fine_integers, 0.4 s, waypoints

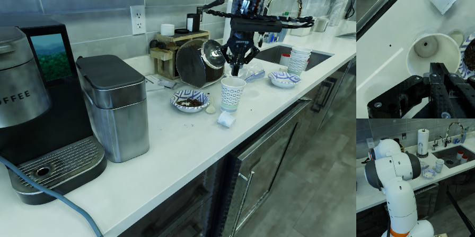R 607 68 152, -2 2 -100, 46 89 1, 7. Camera 91 566 404, 74 -40 -55, -46 -89 2
60734,6776,15155,-7380,-30315,-291,732

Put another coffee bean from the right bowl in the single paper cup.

60381,6969,14874,-7761,-30401,35,15
